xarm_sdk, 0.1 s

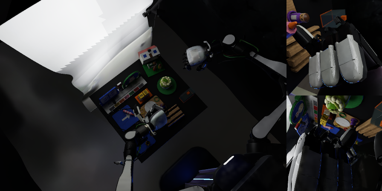R 407 -290 161, -43 44 -79, -71 -70 0, 25, tips 40 97 67, 43 46 72, 23 74 5, 38 72 -9, 49 71 -26. L 397 13 83, 22 -23 -95, -32 -93 15, 11, tips 35 -91 72, 34 -52 73, 17 -76 7, 31 -76 -4, 42 -79 -24. Camera 215 248 1392, 21 -19 -96, -68 -74 0
right.set_servo_cartesian([406.8, -290.0, 161.1, 179.9, 38.1, -45.5])
right.set_gripper_position(226)
right.move_thumb(40.5, 96.5, 66.9)
right.move_index(43.1, 45.8, 72.5)
right.move_middle(23.1, 74.3, 4.5)
right.move_ring(38.1, 71.8, -9.5)
right.move_little(49.4, 70.5, -26.0)
left.set_servo_cartesian([396.9, 13.2, 82.9, 171.1, -16.3, -16.6])
left.set_gripper_position(101)
left.move_thumb(34.5, -91.0, 71.8)
left.move_index(34.5, -52.1, 73.0)
left.move_middle(17.2, -76.4, 7.4)
left.move_ring(31.0, -75.6, -3.7)
left.move_little(42.3, -79.5, -24.2)

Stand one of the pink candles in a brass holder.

right.set_servo_cartesian([406.7, -289.8, 161.1, 179.9, 38.1, -45.3])
right.set_gripper_position(256)
right.move_thumb(40.5, 96.2, 66.9)
right.move_index(43.1, 45.8, 72.4)
left.set_servo_cartesian([387.1, -0.3, 81.8, 172.8, -22.9, -23.2])
left.set_gripper_position(0)
left.move_thumb(34.5, -91.2, 71.8)
